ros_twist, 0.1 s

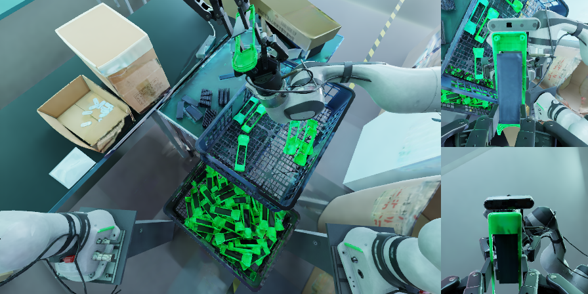R 439 -33 470, 1 47 88, -1 88 -47, 40. L 412 -12 509, -23 -46 -86, -2 -88 47, 30. Camera 74 -10 731, 37 6 -93, 6 -100 -4

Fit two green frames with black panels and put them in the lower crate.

right_twist: {linear: {x: 0.000, y: 0.000, z: 0.000}, angular: {x: 0.00, y: 0.00, z: 0.00}}
right_gripper: {position: 0.000}
left_twist: {linear: {x: 0.000, y: -0.010, z: -0.019}, angular: {x: 0.00, y: 0.00, z: 0.00}}
left_gripper: {position: 0.000}
